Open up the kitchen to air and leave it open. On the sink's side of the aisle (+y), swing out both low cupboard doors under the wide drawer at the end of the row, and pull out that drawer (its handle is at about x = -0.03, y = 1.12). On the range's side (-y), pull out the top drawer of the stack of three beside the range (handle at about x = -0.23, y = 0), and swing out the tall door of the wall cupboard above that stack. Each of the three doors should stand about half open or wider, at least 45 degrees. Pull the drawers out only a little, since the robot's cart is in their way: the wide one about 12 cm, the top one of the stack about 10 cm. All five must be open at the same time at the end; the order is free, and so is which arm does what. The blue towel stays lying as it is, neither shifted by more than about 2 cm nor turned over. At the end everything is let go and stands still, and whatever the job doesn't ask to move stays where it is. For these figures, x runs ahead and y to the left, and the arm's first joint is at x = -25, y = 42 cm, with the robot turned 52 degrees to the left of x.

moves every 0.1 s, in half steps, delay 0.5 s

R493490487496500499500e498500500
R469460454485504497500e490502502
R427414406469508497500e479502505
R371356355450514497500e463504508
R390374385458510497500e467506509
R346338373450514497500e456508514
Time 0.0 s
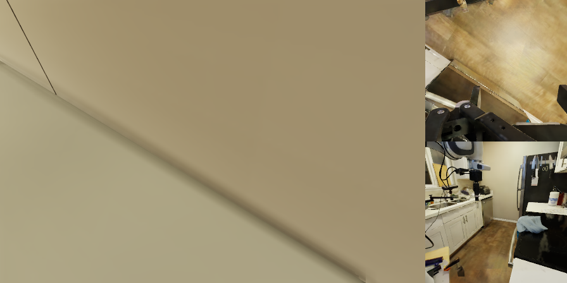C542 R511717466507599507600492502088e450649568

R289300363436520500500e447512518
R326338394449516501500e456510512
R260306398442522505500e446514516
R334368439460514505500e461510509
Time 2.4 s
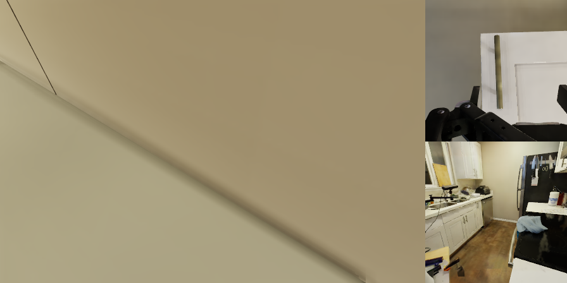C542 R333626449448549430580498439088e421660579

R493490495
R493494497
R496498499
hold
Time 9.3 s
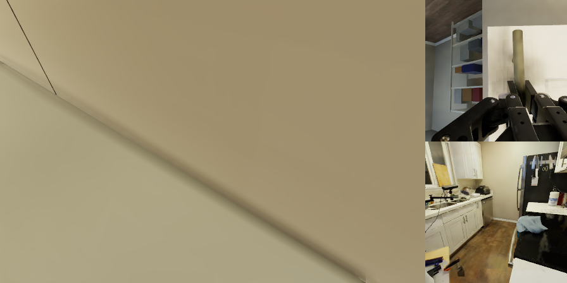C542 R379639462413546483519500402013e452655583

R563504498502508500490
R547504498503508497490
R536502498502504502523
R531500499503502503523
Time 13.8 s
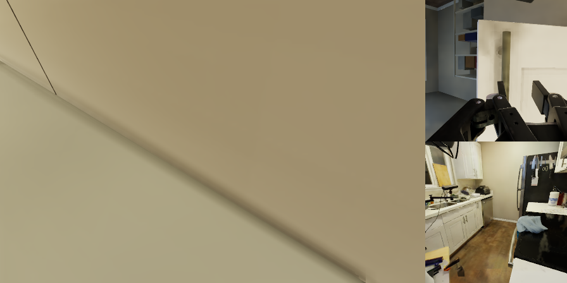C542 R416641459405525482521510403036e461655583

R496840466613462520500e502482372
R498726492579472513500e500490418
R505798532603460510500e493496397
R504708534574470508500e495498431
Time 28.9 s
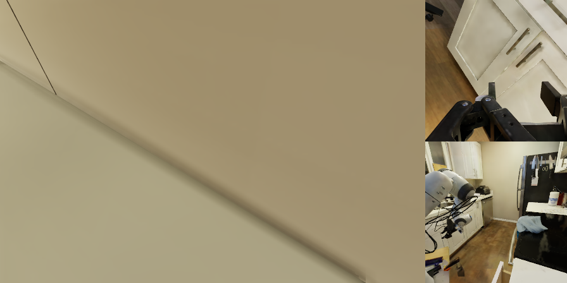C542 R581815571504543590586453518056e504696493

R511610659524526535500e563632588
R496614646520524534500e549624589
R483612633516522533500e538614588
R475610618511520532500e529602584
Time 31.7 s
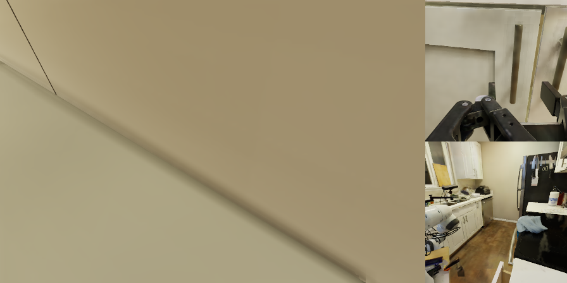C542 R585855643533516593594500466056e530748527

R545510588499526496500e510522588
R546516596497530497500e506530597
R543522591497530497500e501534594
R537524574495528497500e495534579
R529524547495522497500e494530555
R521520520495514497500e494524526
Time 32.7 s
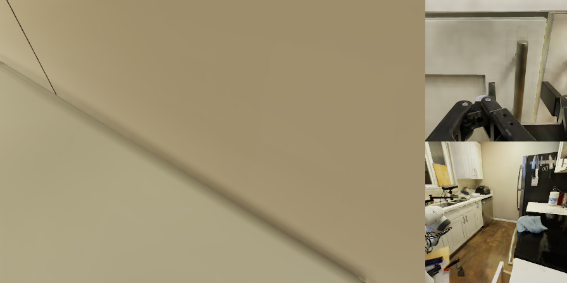C542 R594855663553515584584502446056e532750545

R497512495
R497512495
R497508497
R502504498
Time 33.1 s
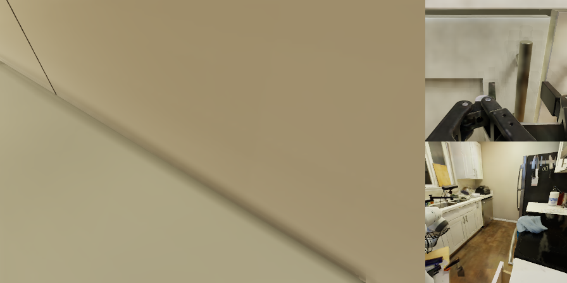C542 R596855664555515582583501445056e532752548

R502500500
hold
hold
hold
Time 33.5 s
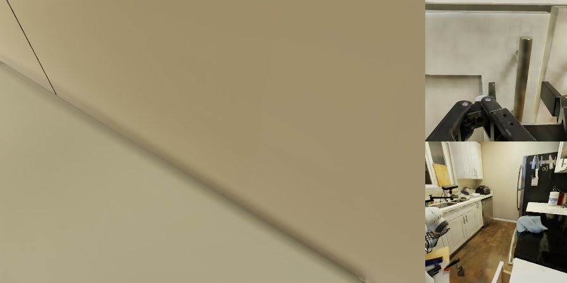C542 R596857663555516582583500444056e532752548

hold
R498500500500500500460
R498500500500500500460
R498500500500500500460
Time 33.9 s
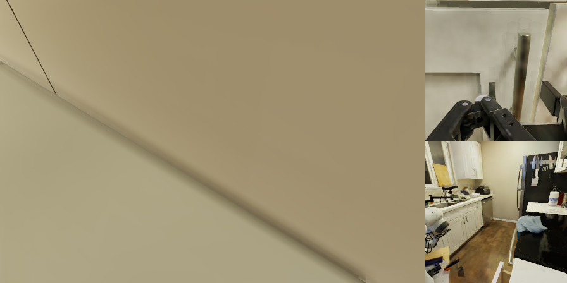C542 R596857663556516581582500443056e532753548

R498500500500500500460
R500500500500500500467
R500500500500500500478
R500500500500500500487
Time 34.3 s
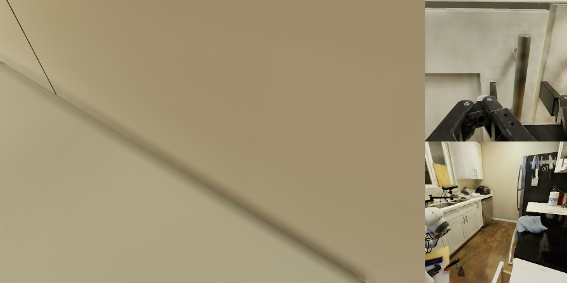C542 R596857663556516581582500443048e532753548

R500500500500500500487
R500500500500500500487
hold
hold
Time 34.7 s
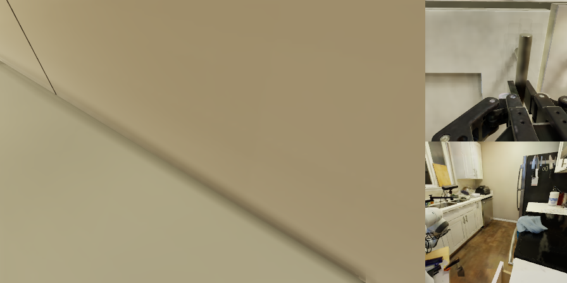C542 R596857663556516581582500443013e532753547

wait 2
R492500490
R481502480
R460502460502492500490
R437502440502484500490e513448477
R427502430502480500490e516436478
R413502423500468500490
R403502424497458503490
R408502430495456505490
R401500432495452507490e513424495
R395500434495450507490e513428501
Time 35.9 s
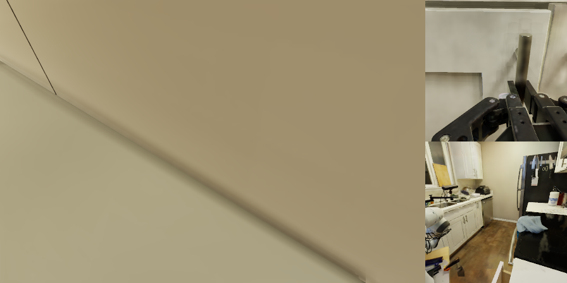C542 R593857660556514582583500444013e532752545

R408500445495456505490
R402500448495452505490
R396498450493448506490
R411498459495454505490
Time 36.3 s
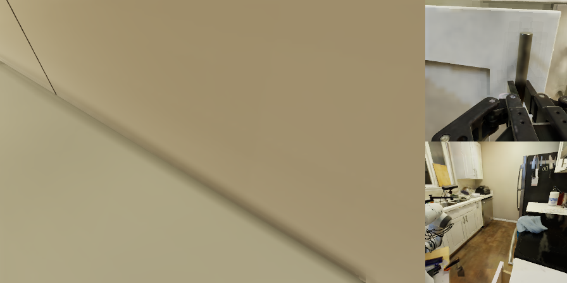C542 R583857651541513590591499458013e534745542

R407498462493456506490
R408498463495456505490
R423496466497462503517
R439494467499468504517
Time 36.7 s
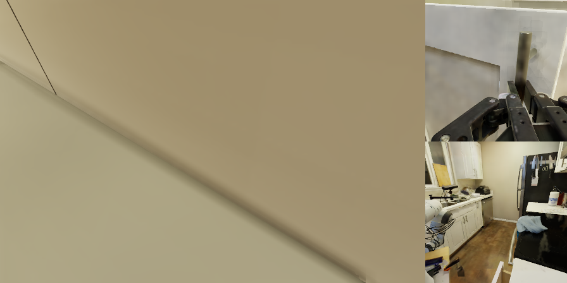C542 R573857644524513596597499476013e534740540

R459490456503470497510
R476480446509472494500
R494472446511474485484
R507466449510478479490
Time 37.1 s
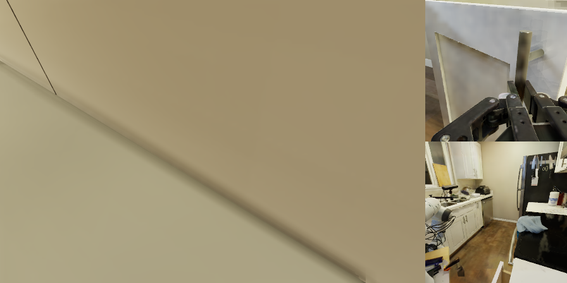C542 R564858639509513599600498491013e535737540

R519456459511482469479
R529450463512484460488
R537444471512484454490e501478496
R540442479511484450500e502480500
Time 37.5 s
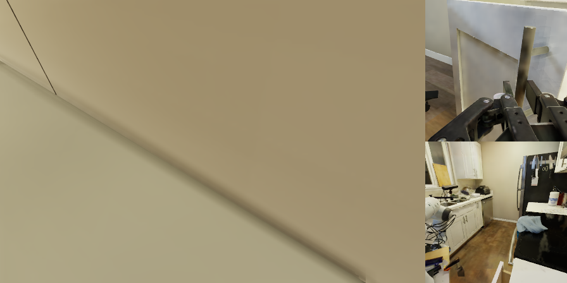C542 R561858633499511599600493501021e535737540

R542444488511486448500
R541446499509486449500
R537450510511486448500
R533452521511488448500
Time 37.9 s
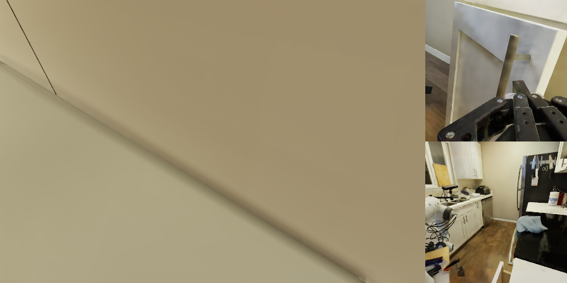C542 R568853628497507600597475505000e535736538

R525462527510488453500
R517472529509488459500
R509484539511488457500
R503492549512488454500
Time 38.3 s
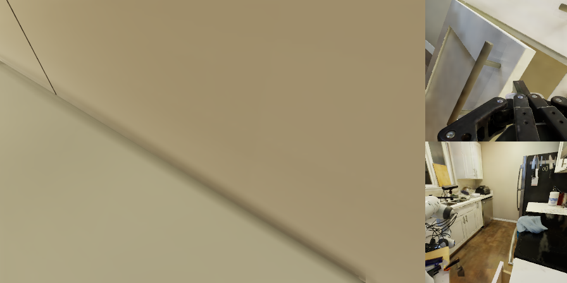C542 R577846627496504600586450505000e535735538

R496508556516490451500
R491518559520490450500
R486530555522490450500
R484536549524490452500
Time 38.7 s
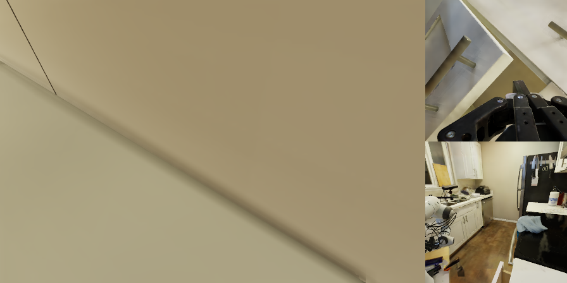C542 R583840631495501600572431504000e535735539

R475538536523488456500e478602546
R469536527522486460500e476594547
R452536507515480466500
R440534489512476471500
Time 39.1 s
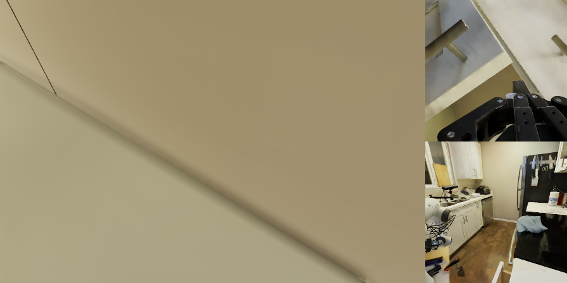C542 R585840640493496600553415500000e534741543

R424532470507470476500
R410532455506468480500
R409532451502468483500
R401536453502470489500e496510509
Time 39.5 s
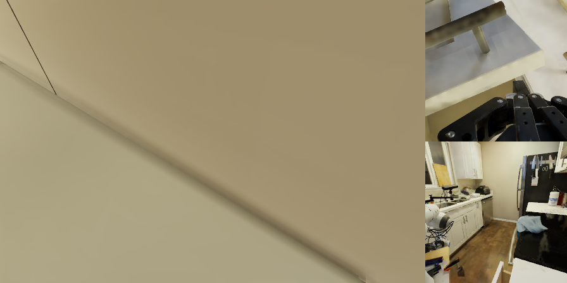C542 R582844645489487599534406492000e532751547

R397538454501474494500e498504511
R399538459499478496500
R393538463498482498500
R389534464498484502500
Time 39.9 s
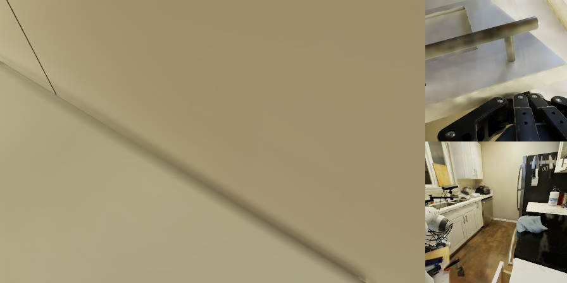C542 R573848641478486596525403492000e531756549

R392528465497486505500
R387526464497488505500
R385524462497488505500
R392518465497488505500
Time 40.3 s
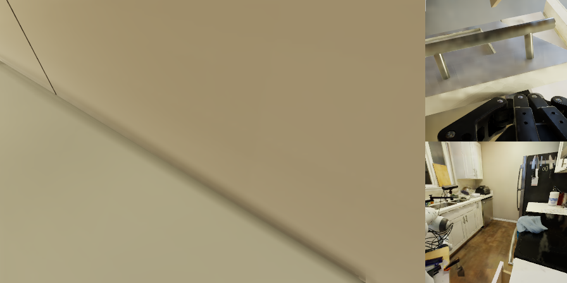C542 R562854636471487595522403494000e530757549

R400514467495490505500
R411510471495490505500
R422506473495492503500e510476506
R429502475497492503500e508476508
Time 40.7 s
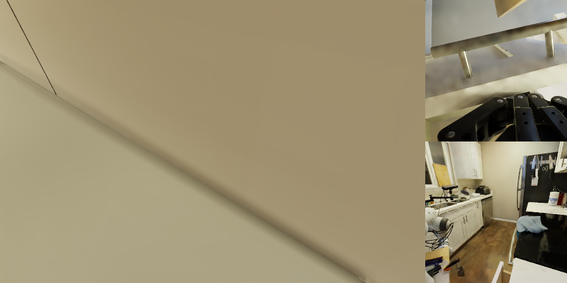C542 R550859632469487594523403495000e530757548

R462498476493494506520
R491494479492498510520
R532494480487504515540
R559494479483508522531
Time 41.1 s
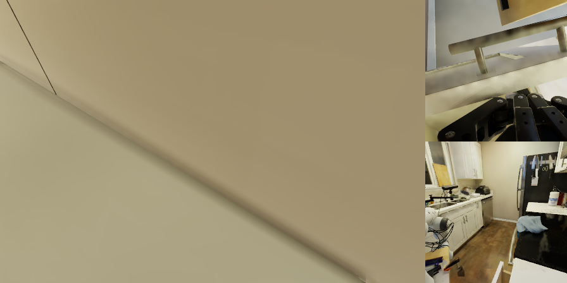C542 R539863630468487594526403496000e530758548

R565496479483508524522
R569498478483508526536
R565502479485508526526
R559504479487508523524
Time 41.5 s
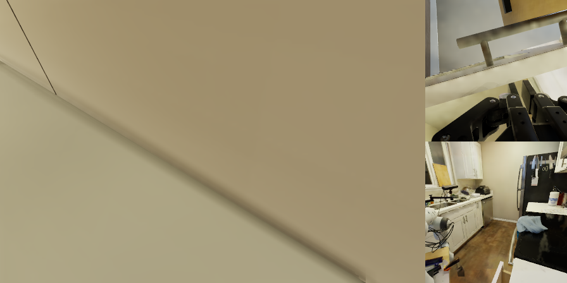C542 R538865628471489595528404497022e530757547

R549504481488506521516
R529502483491504516507
R524502486491502516505
R518502488493502516506
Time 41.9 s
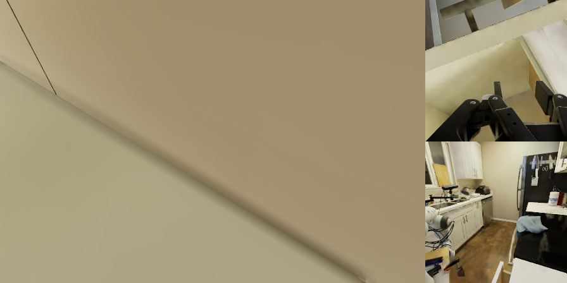C542 R549865626478493597537407502051e531756547

R518500488493502514505
R516500488495502513500e504492507
R514500489495500513500e504492507
R511500487495500513500
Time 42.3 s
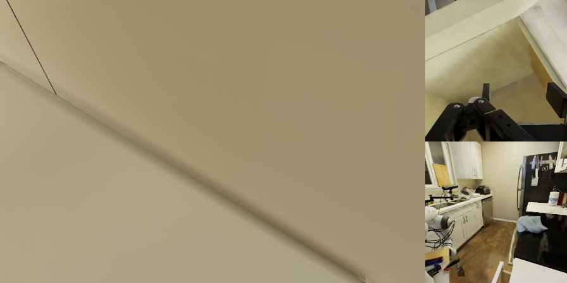C542 R556866624483496598542410504069e531755546

R508498492494498512500
R503498495494496512500
R497498497496494509500
R493498495495494507500
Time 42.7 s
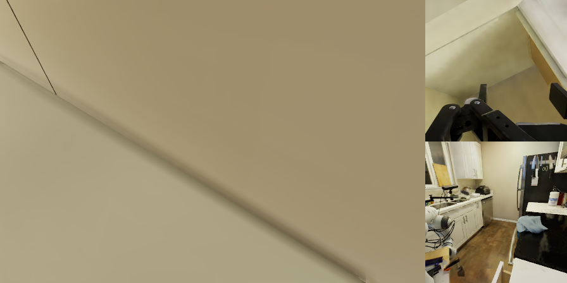C542 R560867624487498599546411504074e531755546

R491500496495494507500
R489500496495494507500
R489500496495492507500
R489498498497494505500
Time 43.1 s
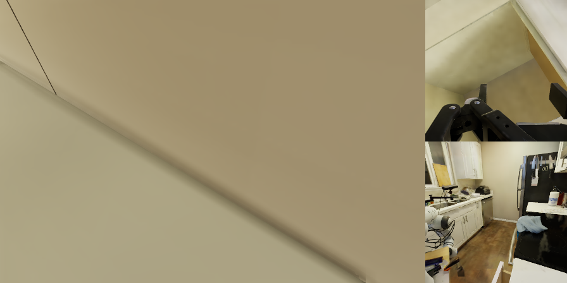C542 R563867623489498599548412504074e531755546

R492496500497494505500
R494494499
R493494497
R493496497
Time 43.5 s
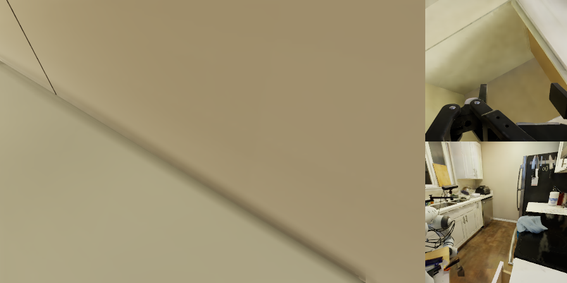C542 R563867623489498599549413504074e531755546

R493496495
R493496497
R495496497
R498496498
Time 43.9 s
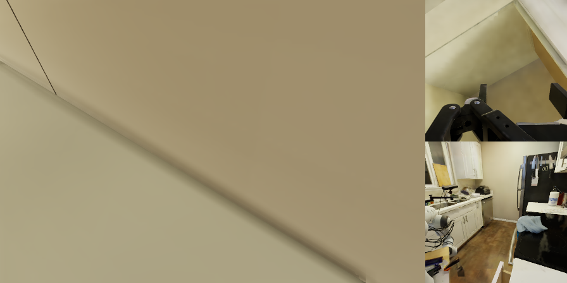C542 R562867623486500599551414507074e531755547

R500496498
R502496498
hold
hold
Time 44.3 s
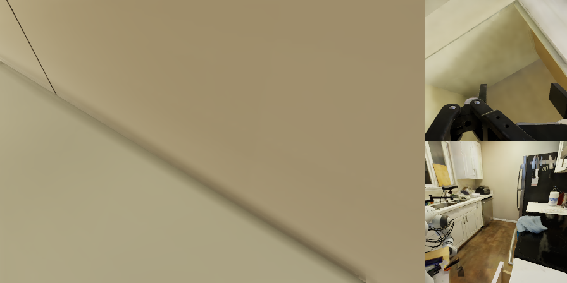C542 R562867623486500599551414508074e531754547

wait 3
R510500510500506502500e500504498
R536500533500516508500e498504500
R578498564499532523500e498506502
R626498595497550542500e497506507
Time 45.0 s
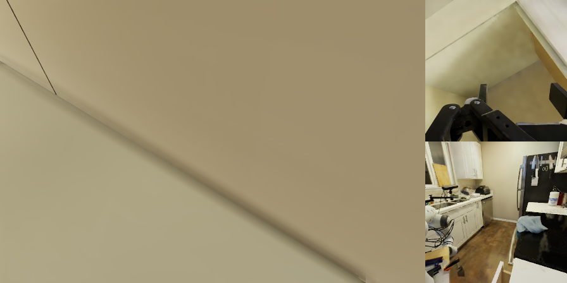C542 R562867622486500599551414508074e531754547

R659494612498566562500e498506511
R675488614504574579500e498506511
R677482602511578594500e498506511
R664480582519578604500e497506507
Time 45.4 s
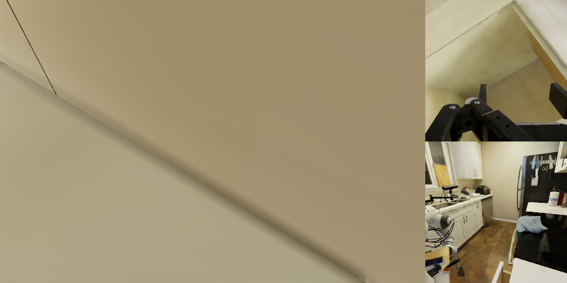C542 R565866625490499600554416505074e531754547

R641482562526572607500e498508502
R612486542529564602500e498510498
R582494527528552588500e497512497
R556504510523540567500e495516495
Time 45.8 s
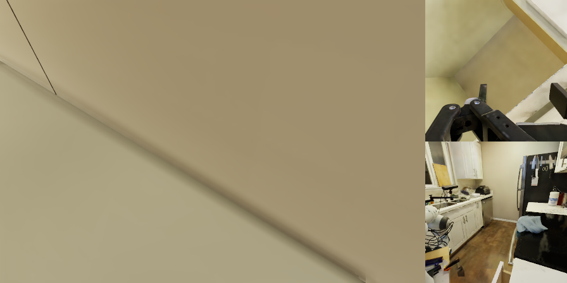C542 R589862643523501597576437483074e532753548

R532516497516526542500e495518495
R518526488508518527500
R511532483504514518500
R509530484503512514500
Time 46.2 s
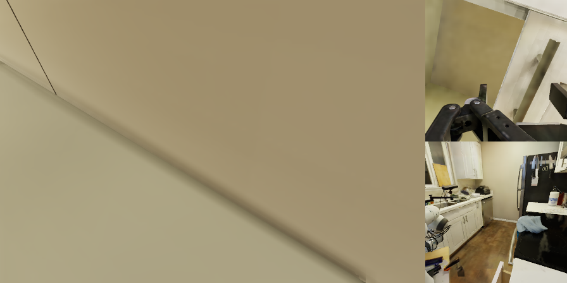C542 R607855654549508587586481453074e532751549

R508528488503510512500
R508526490502508510500
R506522492500508508500
R509516494499506506500
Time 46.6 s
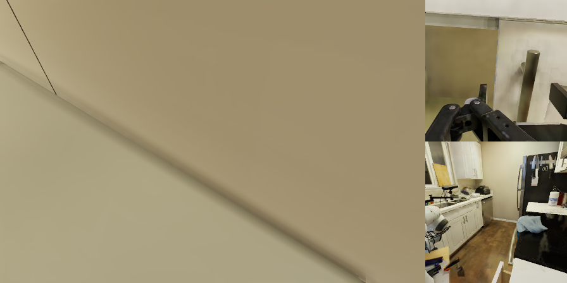C542 R610853655554510584584495446074e532751549

R510510498
R508504500
R504502501
hold
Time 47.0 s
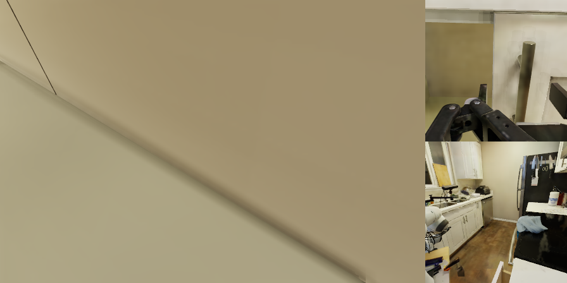C542 R610856654556512582583499444074e532752548

hold
R497500505
R497500505
R497500505
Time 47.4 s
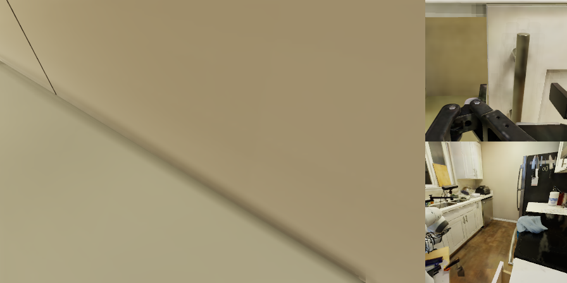C542 R611857653558513581581501442074e532753548

hold
hold
hold
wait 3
R500500498500500498460
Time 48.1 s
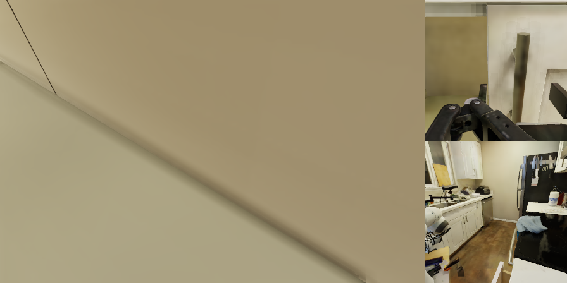C542 R611857653557513581581501442074e532753549

R500500498500500500460
R500500498500500500460
R500500498500500500460
R500500498500500500460
R500500498500500500460
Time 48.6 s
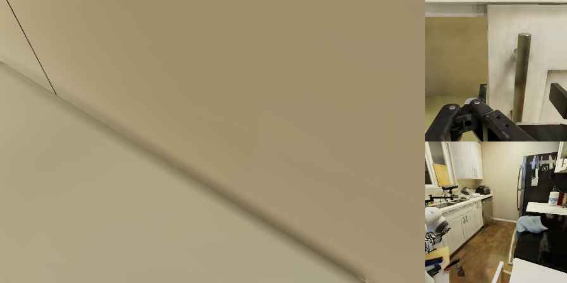C542 R611857654557513581582500442071e532753549

R500500498500500500470
R500500498500500500480
R502500498500500498487
R502500498500500498487
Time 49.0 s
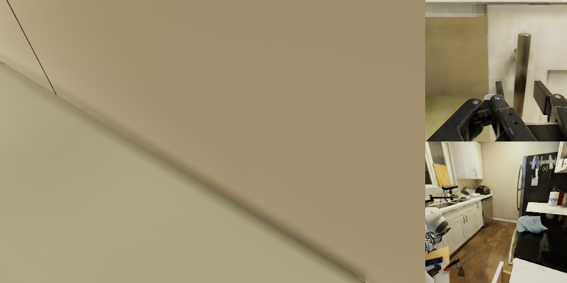C542 R611857654557513581582500442030e532753549

R502500498500500498487
hold
hold
hold
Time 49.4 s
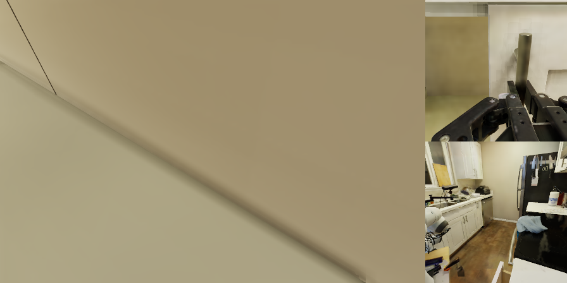C542 R611857654557513581582500442013e532753549

hold
R495500487500496498490
R488500476500492500490
R474502450500484500490
R460502425500476500490e514450472
R459502419500476502490e514446472
R456502405499474504490
R457502401497472505490
R461502402495474505490
R464502395495474505490
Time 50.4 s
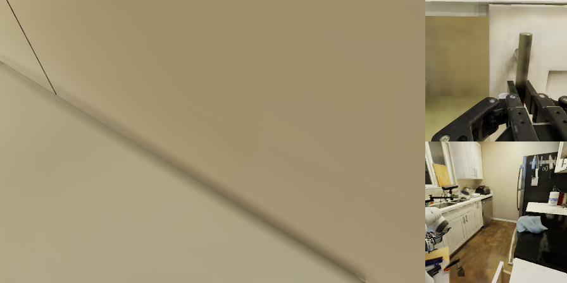C542 R609857651553510584584499446013e532752548

R468502393497474505490e504464462
R470502396497476505490e503472469
R476502395497476505490
R481502396497476505490
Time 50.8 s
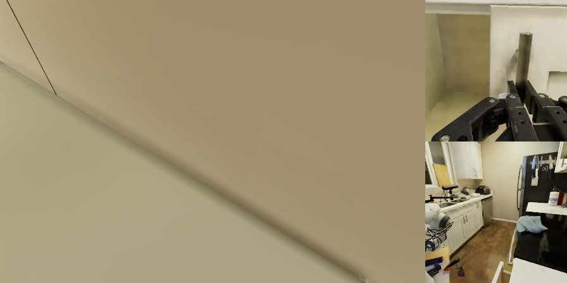C542 R603857640541509591591499459013e533747545

R485500405497478505490
R489500404499478504490
R492500403501478504490
R494500411501480504490
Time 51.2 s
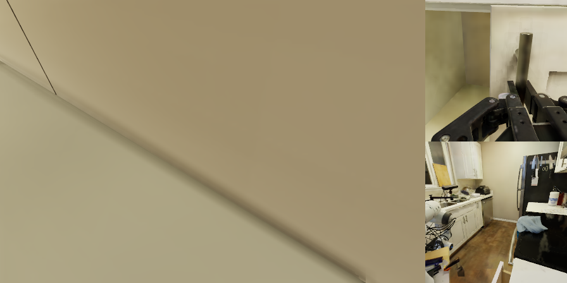C542 R599857626528510596596498472013e534743541

R500500410503480503490
R502500409505482505490
R506498417507486505490
R510498416509490504490
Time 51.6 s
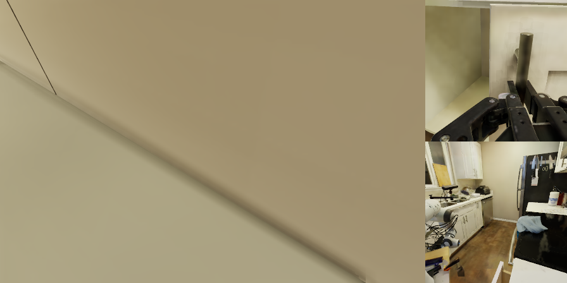C542 R596857611515512598599498485013e534742537

R513498413509492504490
R514498417511494504490
R519498414511500502490
R524498415511506502490
